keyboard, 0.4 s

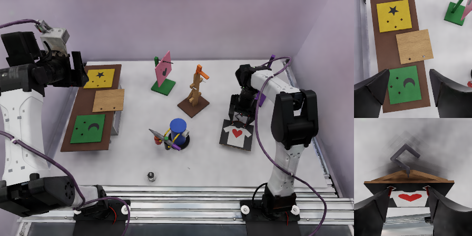R 249 777 478, 0 100 -3, 96 -1 -27, 59. L -342 489 483, 8 58 81, 100 -1 -9, 64. Camera 827, -2 84 54, 100 3 0

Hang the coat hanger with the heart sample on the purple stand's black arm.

R> d1 r8 w5 i1 q1 x40 L> x1
